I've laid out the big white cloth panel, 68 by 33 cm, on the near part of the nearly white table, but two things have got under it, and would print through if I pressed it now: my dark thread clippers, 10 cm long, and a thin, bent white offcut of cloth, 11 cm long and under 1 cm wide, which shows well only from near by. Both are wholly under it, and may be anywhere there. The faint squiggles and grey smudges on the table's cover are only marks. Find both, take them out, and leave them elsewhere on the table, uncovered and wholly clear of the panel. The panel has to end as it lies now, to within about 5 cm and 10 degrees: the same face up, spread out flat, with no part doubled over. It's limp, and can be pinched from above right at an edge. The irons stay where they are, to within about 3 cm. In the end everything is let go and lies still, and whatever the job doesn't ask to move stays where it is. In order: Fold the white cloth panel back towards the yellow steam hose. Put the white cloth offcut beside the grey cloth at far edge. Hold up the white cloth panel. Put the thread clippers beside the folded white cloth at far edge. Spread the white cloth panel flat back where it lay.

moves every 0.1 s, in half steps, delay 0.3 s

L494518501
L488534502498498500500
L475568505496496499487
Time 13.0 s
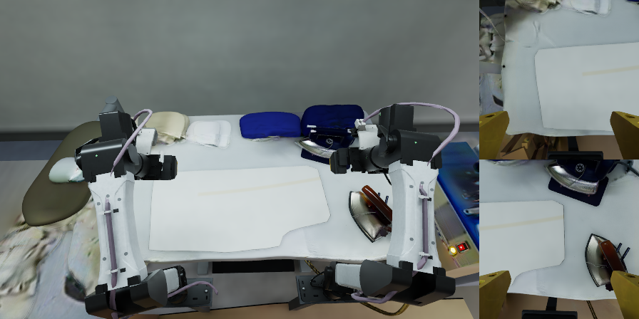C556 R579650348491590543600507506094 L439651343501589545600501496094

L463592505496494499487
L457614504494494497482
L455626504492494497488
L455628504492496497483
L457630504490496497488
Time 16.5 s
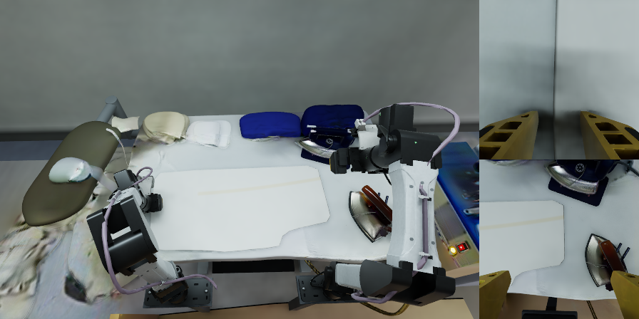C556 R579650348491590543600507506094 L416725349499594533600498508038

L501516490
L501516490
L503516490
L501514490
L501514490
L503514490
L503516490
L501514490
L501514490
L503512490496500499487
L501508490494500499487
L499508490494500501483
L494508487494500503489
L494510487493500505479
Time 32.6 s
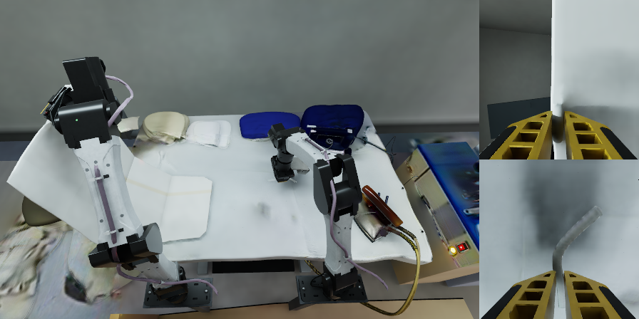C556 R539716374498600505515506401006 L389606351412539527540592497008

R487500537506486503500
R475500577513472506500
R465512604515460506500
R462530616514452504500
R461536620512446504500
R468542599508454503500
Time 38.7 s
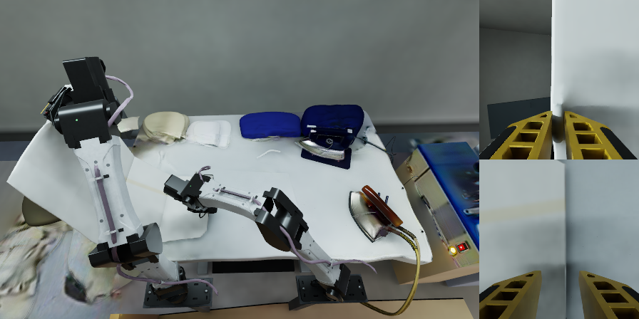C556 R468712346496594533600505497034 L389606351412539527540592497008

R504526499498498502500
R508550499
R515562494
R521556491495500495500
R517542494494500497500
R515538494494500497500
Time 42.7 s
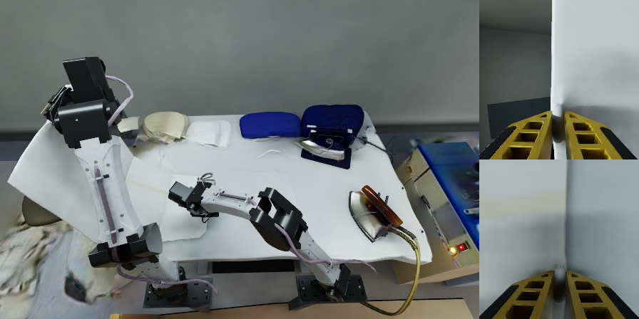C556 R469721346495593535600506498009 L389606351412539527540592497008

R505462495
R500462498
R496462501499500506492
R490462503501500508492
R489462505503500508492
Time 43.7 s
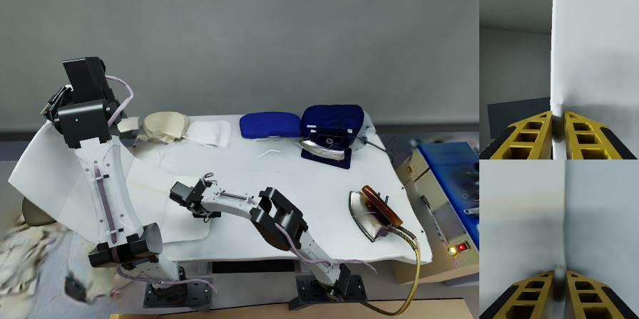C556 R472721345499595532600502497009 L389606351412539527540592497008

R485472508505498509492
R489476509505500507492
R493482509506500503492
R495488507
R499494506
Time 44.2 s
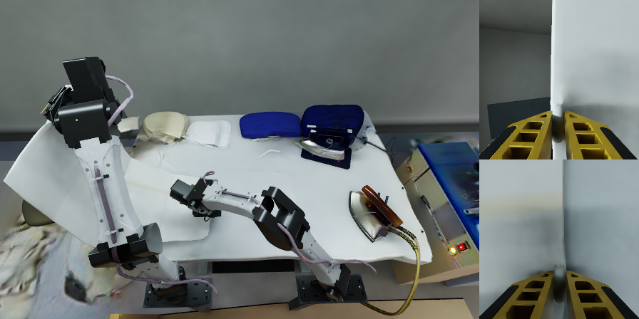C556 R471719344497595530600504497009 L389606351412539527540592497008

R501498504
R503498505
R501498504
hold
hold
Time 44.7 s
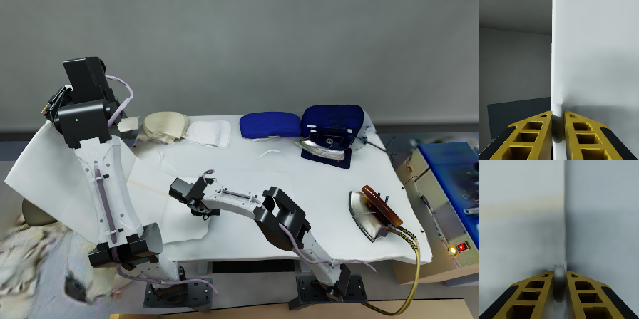C556 R470717345496595531600506497009 L389606351412539527540592497008

hold
hold
hold
hold
R514486504
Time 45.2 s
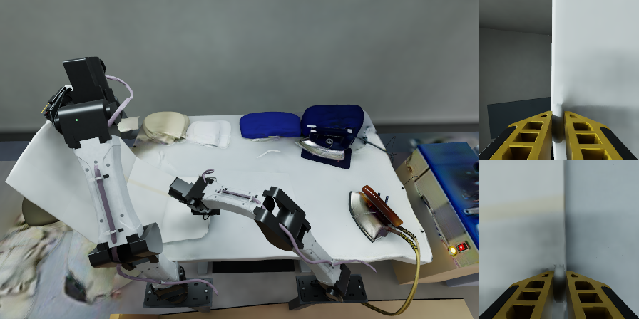C556 R470717346496595532600505497009 L389606351412539527540592497008

R527472508
R556442516
R584424520
R614418522497500494492
R624424521495498491492
R631432516495498489492 L510518501501498494493
R634438513495496489492 L520538501499498490493
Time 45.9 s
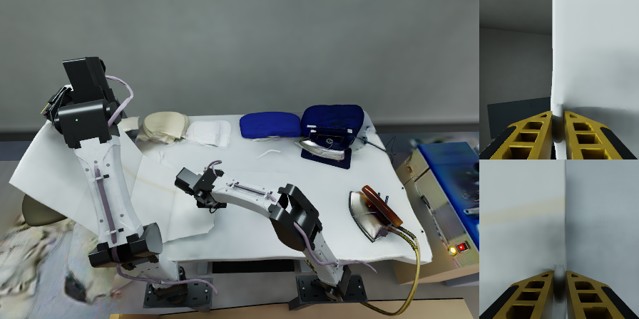C556 R478704349495594534600507497009 L389606351412539527540592497008

R636444511494496487492 L540576500501498480493
R636446509494496485492 L557604498502498474493
R638452509494496483492 L574614488506498469493
R638456509494494483492 L583616485511496465493
R640458508495494481492 L589622486513496462493
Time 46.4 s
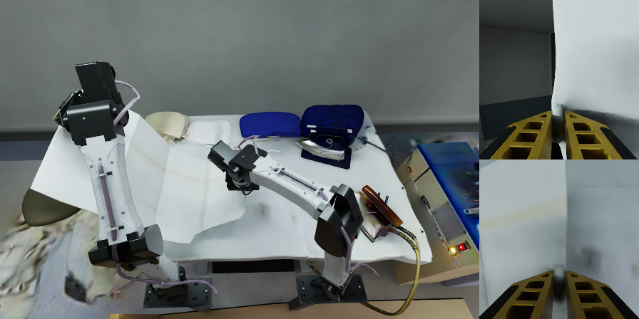C556 R505684354499594535600503496009 L393615352415546526546589495008

R642460508495494479492 L589628488514494460493
R642462508493492475492 L592630489514494458493
R644460510496492473492 L594630489512492457493
R644456512498492473492 L598628492512492457493
R643446516500492474492 L600626494514492458493
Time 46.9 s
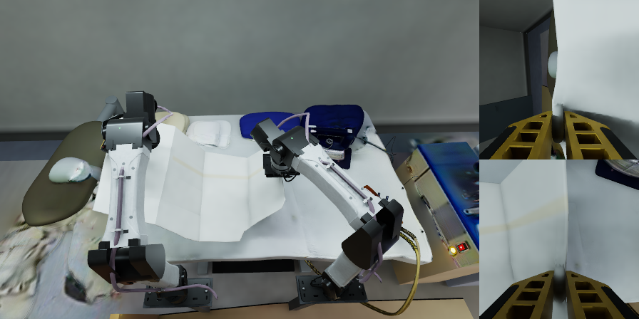C556 R534669356507594534600494496009 L410642351427563525565576496008

R643442516502492472492 L602626492512494455493
R643444516502490470492 L603624488510494455493
R646448512499490467492 L607622487508494455493
R648450511497490465492 L609622487506494456493
R630458508496490469492 L611622485504494456493
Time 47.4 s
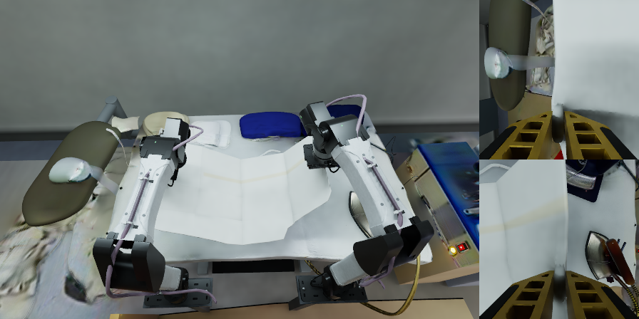C556 R568657357523592533597477497009 L432673352446580527583555502008

R614464508496490471492 L611624485502494456493
R577474511499490480492 L613626486498494455493
R551484511498490486492 L613630484496494457493
R525494510497492492492 L616628482496494457493
R513500510499494496492 L614624480496492459493
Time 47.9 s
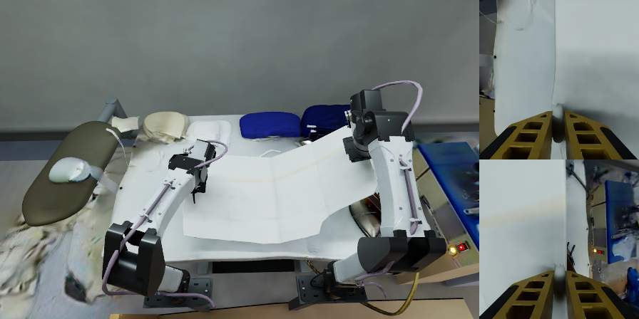C556 R594648358538586534592460499009 L456697352469590532595531505008

R507502511 L600608480493490463493
R505504509 L584594479493490467493
R503506508 L557566482493490475493
R503508508 L539546481494490483493
R501508506 L520526485495490489528
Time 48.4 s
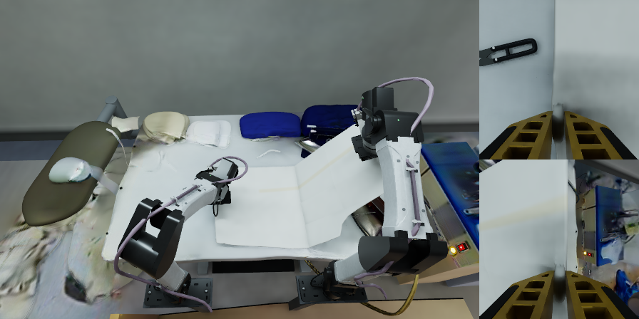C556 R597646358540585535590456502009 L479719353493594533600506505008

R499510504 L508518485497492494528
R497510504 L502514486496494497520
R497510504 L500514486
R497510504 L500512486
R497510504 L500512486
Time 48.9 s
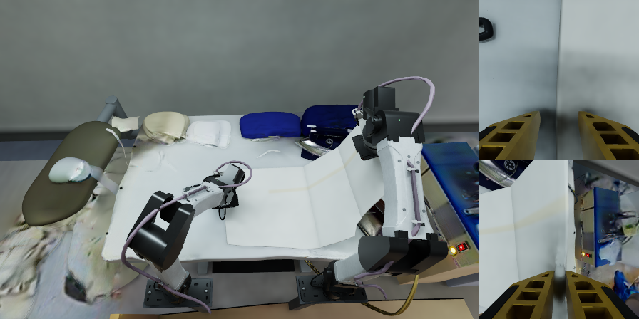C556 R598646358541584535590456502009 L484723352498595533600499509035

R497508504 L500512488
R500508502 L501488492
R500508502 L501466496
R500508502 L487430492500502498500
R500508502 L477398493507504495500
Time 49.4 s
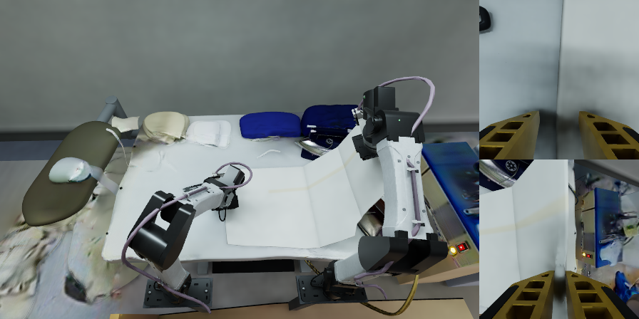C556 R597646359540584535590456503009 L484725351498595531600499510035

R500506500 L445388486513508492510
R500504500 L413396474515512492510
L388418452510516497512
L380436433504520501508
L392446436504524501510
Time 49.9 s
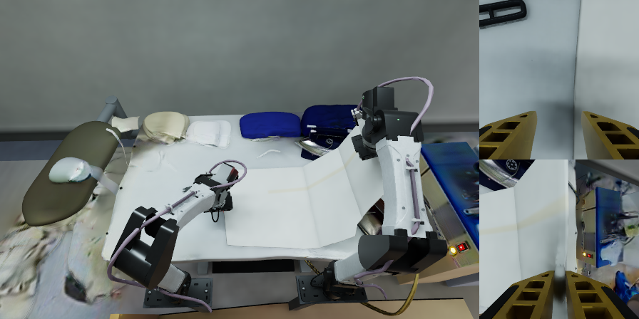C556 R597646359540585535590456503009 L477713344498596528600499510042

L401448440504526501506
L431460456504526501505
L458472470504526501500
L484484486502522500500
L495488493502516500500
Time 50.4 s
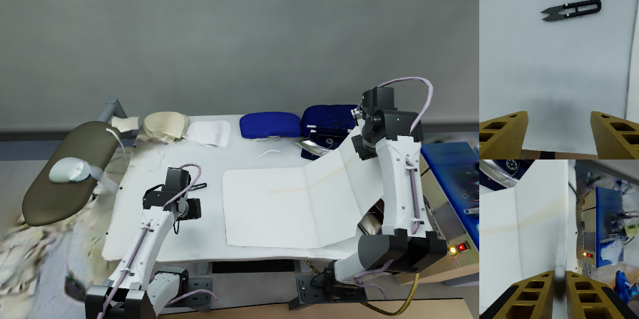C556 R597647359540585535590457503009 L450700330499595530600498507058

L500490498504512501500
L498490500504506501500
L498490500
L498492500
L498492500
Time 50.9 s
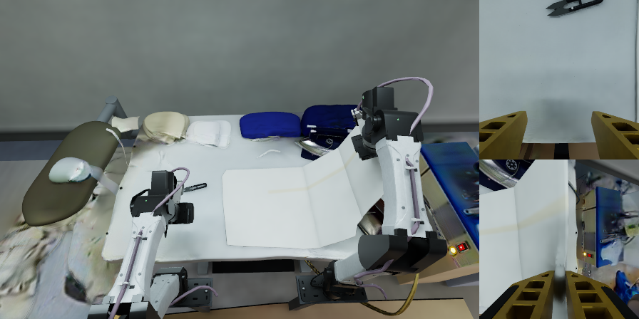C556 R597647359540585535590457503009 L449699329502595530600498499059

L498494500
L500496502
L500496502
L500496502
L500496502
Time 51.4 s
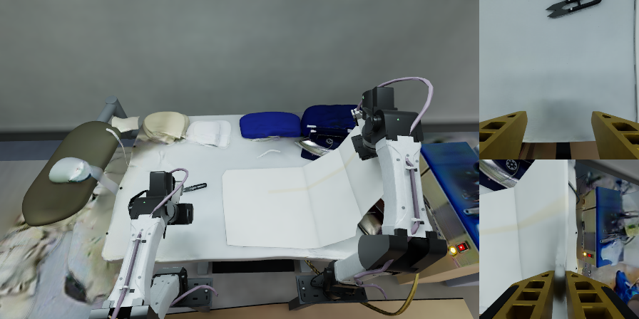C556 R597647359540585535590457503009 L448698328502595531600499497059

L500496502
L500496502
L500496502
L500496502
L499496504
L500498502
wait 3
L503504510498508502500
L503508519496516501500
L509518540491536505500
L512526556489554509500
L515532567486568510500
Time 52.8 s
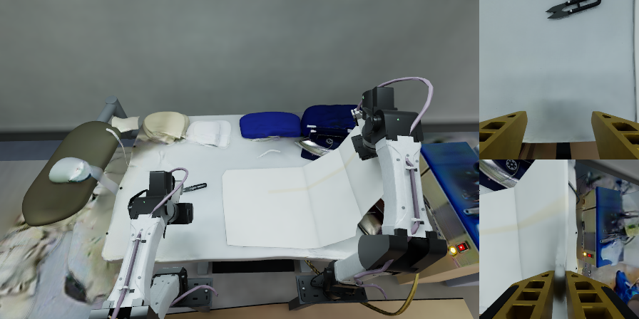C556 R597647359540585535590457503009 L448698329502595530600499497059

L519534569484578512500
L520534573484582512500
L522534574486586512500
L524536574486588512500
L524536574486588512500
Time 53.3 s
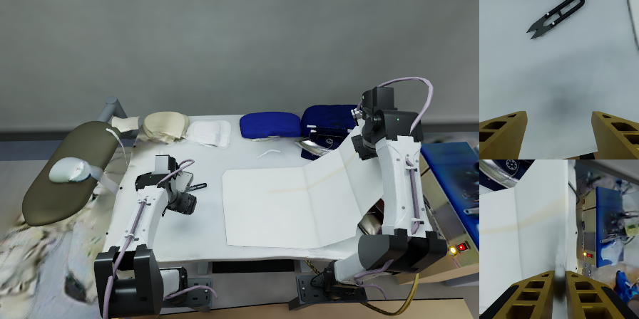C556 R597647359540585535590457503009 L449704341506598517592501461059

L523540570484588512500
L521540566482586512500
L518540561482582512500
L516538559484578514500
L513532540488562510500
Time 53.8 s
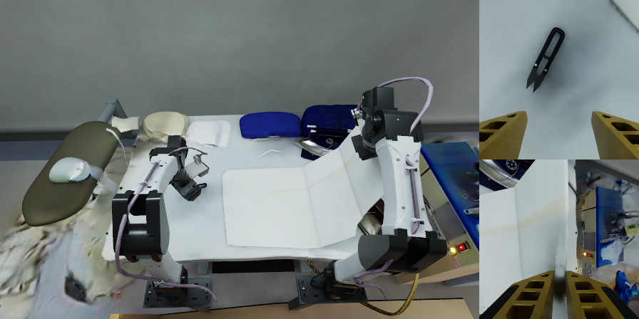C556 R597647359540585535590457503009 L451709356505600506565501424059

L509528525491548509500
L505520509493530507500
L504518503493518505500
L505516495494512503500
L505516495494508503500
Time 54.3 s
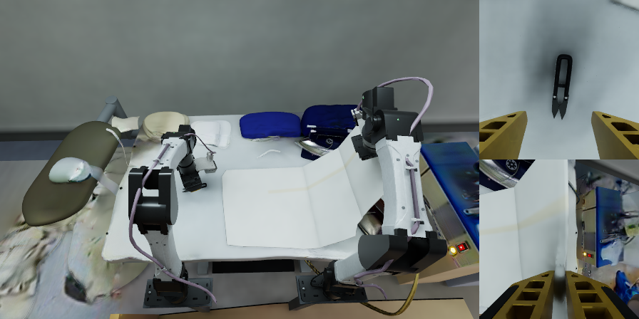C556 R597647359540585535590457503009 L453713367501600498532498405059

L507518493494506503500
L507518495494506501500
L505514495494504501500
L503508496
hold
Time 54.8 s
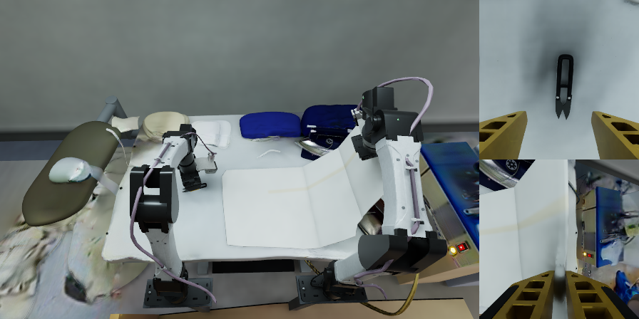C556 R597647359540585535590457503009 L453714367500600497527498404059

hold
hold
hold
hold
L501526496502502500500
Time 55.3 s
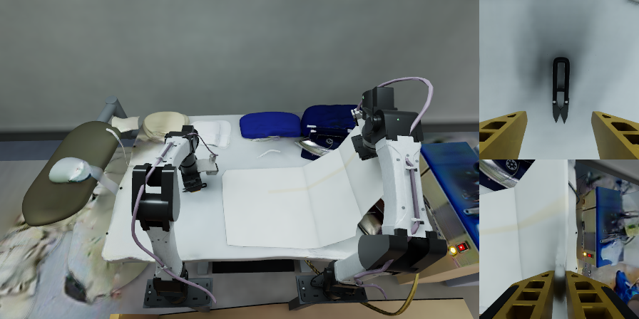C556 R597647359540585535590457503009 L453715366499600495526496404059

L501552492502504500500
L500560484
L499556476494502501500
L499542482
L498532484
L500528486
L500526486
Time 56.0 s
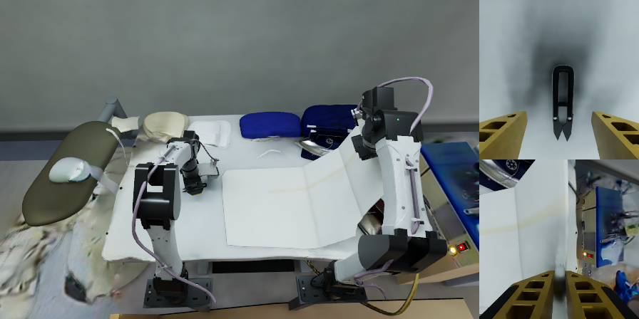C556 R597647359540585535590457503009 L453723367499600498525498403059

L500526484
L498524484
L498520484
L498516484
L498516486
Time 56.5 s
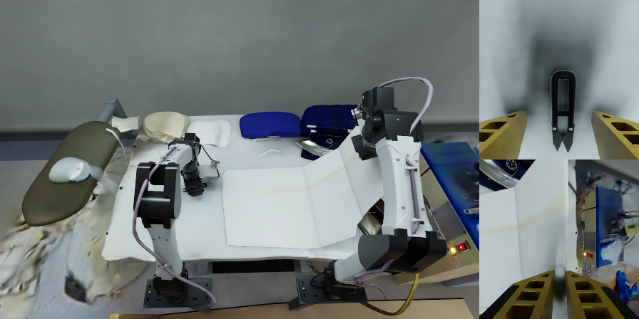C556 R597647359540585535590457503009 L453725367499600498524498403059

L500514486
L500514486
L500512488
L500510488
L500510488
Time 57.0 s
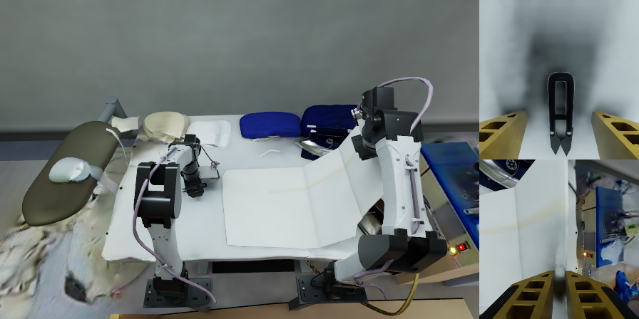C556 R597647359540585535590457503009 L453726366499600497524498403059

L500510488
L500510488
L500510488
L500510488
L500510488
L500510488
L500510488
L500508488496500501484
L500504488496500501484
L497504492496500499474
L497504494498500500482
L497504494498500500465
L497504494498500500473
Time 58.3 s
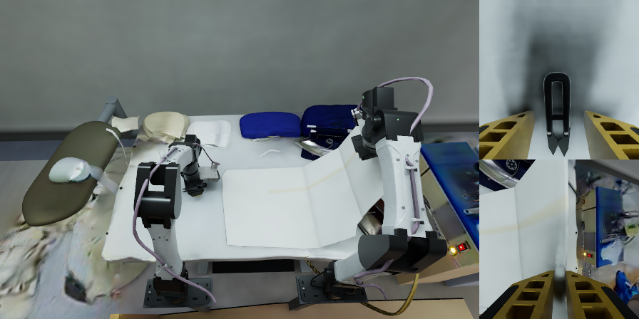C556 R597647359540585535590457503009 L453726366498600497524497403035

L497504494498500500481
L499504494498498500481
L497492494496498499481
L497478494
L498460498
L499444506
L499446520510500499490
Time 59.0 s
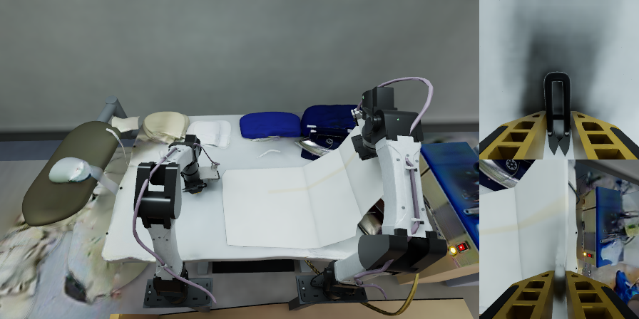C556 R597647359540585535590457503009 L453726365498600496524496403020

L500452530514500500490
L500456526514498500490
L500456528514498500490
L498458526514498500490
L500458526514498500490
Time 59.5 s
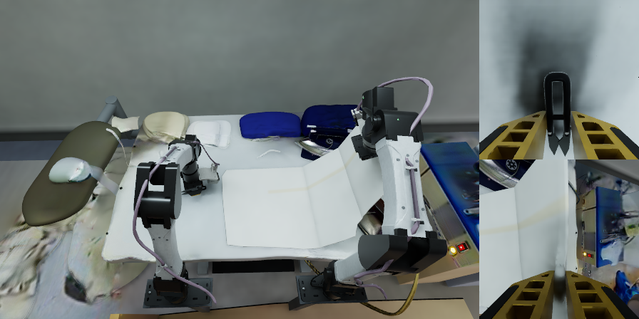C556 R597647359540585535590457503009 L453724362498599490524491403020

L499464522512498500490
L500476514508500499490
L499490506
hold
hold
hold
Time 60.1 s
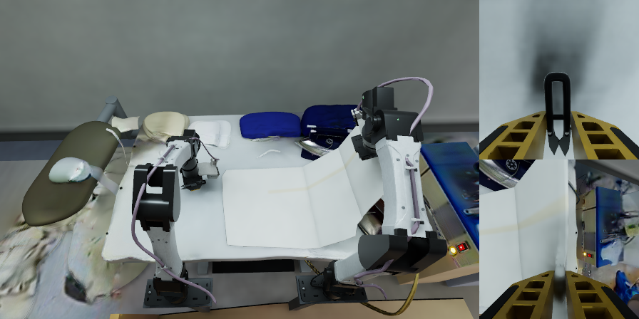C556 R597647359540585535590457503009 L453719366498600496524497403020

hold
L499500518500498500490
L497500538
L493504580502494500490
L488522603498492502490
L481534619496488501490
L476534626498486502490
L479538606498488502490
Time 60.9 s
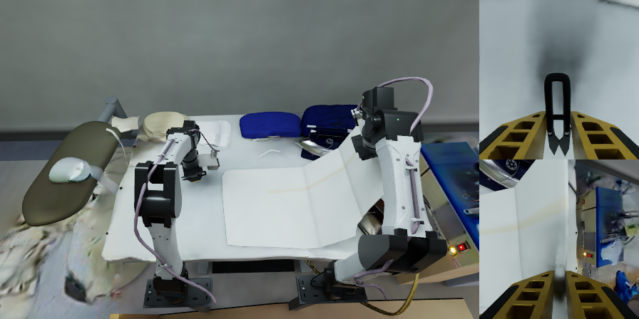C556 R597647359540585535590457503009 L454714375498600500524501403020

L483546580498490502490
L487558549496492501490
L488568531494494501490
L488568510492494501490
L490566501492494501490
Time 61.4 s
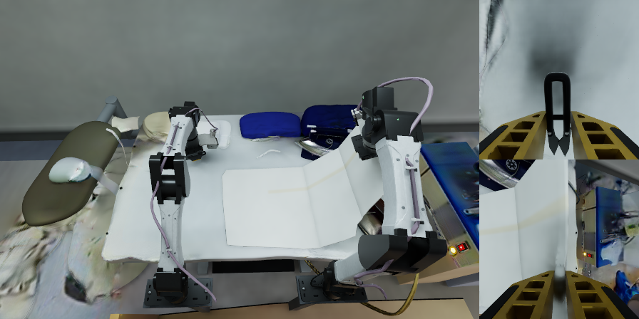C556 R597647359540585535590457503009 L451716400498600503529503404020

L491554493492496501520
L491552491490496501520
L492548487490496501516
L491544489490496501500
L492544487490496501500
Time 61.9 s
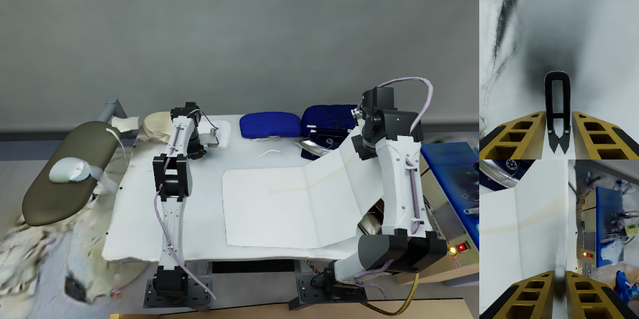C556 R597647359540585535590457503009 L451720402498600503529503404038

L492542487490496501500
L492542487490496501500
L493532491492496501500
L497520495
L500506500
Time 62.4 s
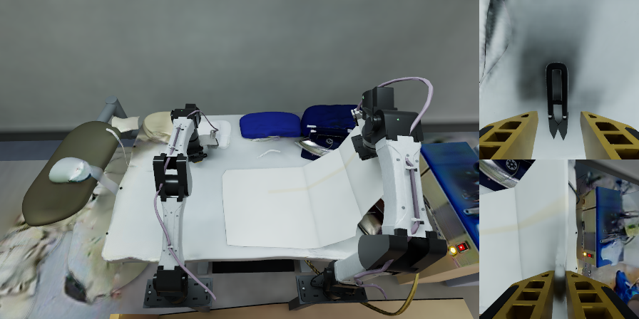C556 R597647359540585535590457503009 L451722401498600501530501405038

hold
hold
L501478504504502501500
L501460504508502499500
L509430495514494498500
L515402482521486497500
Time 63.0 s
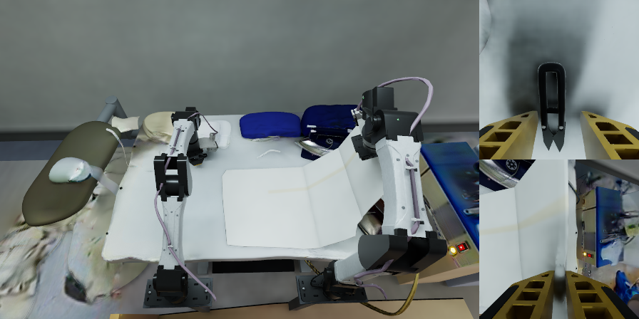C556 R597647359540585535590457503009 L450726400497600498531499405038

L535404454523464493500
L552416435526446489500
L569440415522432485500
L578462404519426482500
L578472402517422480500
